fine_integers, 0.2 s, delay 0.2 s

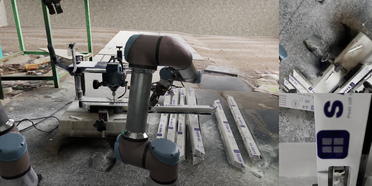R 557 -252 151, 0 50 -86, -100 0 0, 41. L 261 158 714, 10 -25 -96, 78 63 -8, 87. Camera -765 -224 772, 93 2 -37, 3 -100 1
55666,-25240,15096,-19264,19257,5196,4138,26134,15770,71423,12483,26470,-2747,8705

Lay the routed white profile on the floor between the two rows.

55618,-28894,15017,-19277,19270,5225,168,26134,15780,71425,12484,26463,-2742,8759
